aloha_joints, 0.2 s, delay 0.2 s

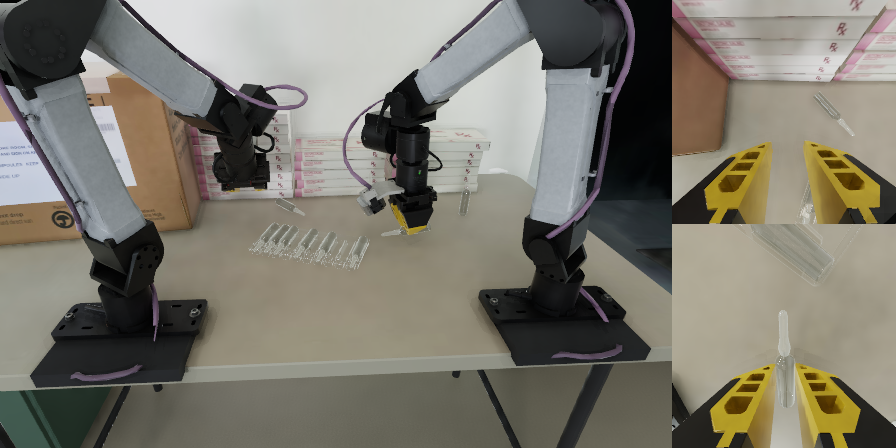R joints 40 97 59 -54 1 -63, 210 -137 45, -2 -4 -100, 97 23 -3, 17. L joints -34 80 41 -16 -25 -31, 314 185 93, 66 7 -75, 9 -100 -1, 32. Camera -454 42 411, 88 -5 -47, -5 -100 0
[-0.585, 1.402, 0.712, -0.274, -0.430, -0.537, 0.34, 0.702, 1.693, 1.023, -0.939, 0.015, -1.106, 0.18]

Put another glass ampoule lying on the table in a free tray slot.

[-0.585, 1.402, 0.712, -0.274, -0.430, -0.537, 0.34, 0.774, 1.725, 1.143, -1.003, -0.088, -1.722, 0.02]
